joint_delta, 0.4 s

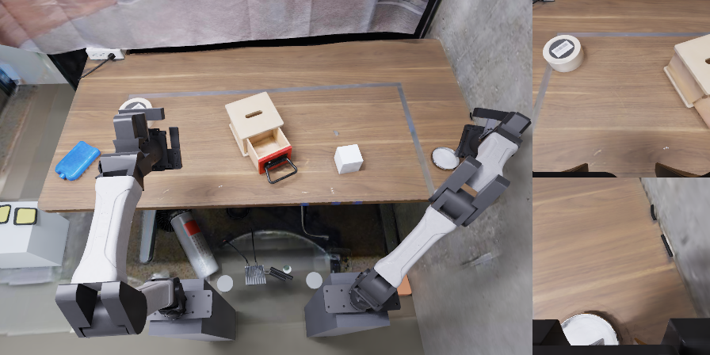R joints -47 141 119 -34 -20 -26, 421 -648 36, 61 -16 -78, -25 -97 -1, 32. L joints 1 74 71 -43 1 1, 332 257 219, 70 1 -71, 0 -100 0, 73. Camera -111 -8 938, 47 0 -88, -4 -100 -2

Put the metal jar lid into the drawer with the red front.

R499507483511500500501
